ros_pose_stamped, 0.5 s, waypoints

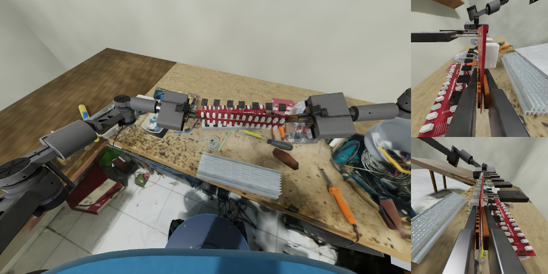R 500 -264 203, 9 96 -25, 97 -3 25, 3. L 542 20 170, -10 -98 -16, -95 14 -27, 3. Base. Head 0 56. Camera 187 -2 554, 56 2 -83, 2 -100 -1
right_pose: {position: {x: 0.4999, y: -0.2641, z: 0.2030}, orientation: {x: -0.511, y: -0.602, z: -0.504, w: 0.350}}
right_gripper: {position: 0.0026}
left_pose: {position: {x: 0.5416, y: 0.0198, z: 0.1698}, orientation: {x: 0.430, y: -0.630, z: 0.496, w: 0.414}}
left_gripper: {position: 0.0026}
base: {forward: 0.0000, left: 0.0000, turn_left: 0.000}
head: {pan: 0.001, tilt: 0.980}

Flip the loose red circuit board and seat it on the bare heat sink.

right_pose: {position: {x: 0.4565, y: -0.2647, z: 0.1988}, orientation: {x: -0.661, y: -0.401, z: -0.424, w: 0.471}}
right_gripper: {position: 0.0000}
left_pose: {position: {x: 0.4938, y: 0.0191, z: 0.1656}, orientation: {x: 0.556, y: -0.475, z: 0.374, w: 0.570}}
left_gripper: {position: 0.0000}
base: {forward: 0.0002, left: 0.0000, turn_left: 0.000}
head: {pan: 0.000, tilt: 0.979}
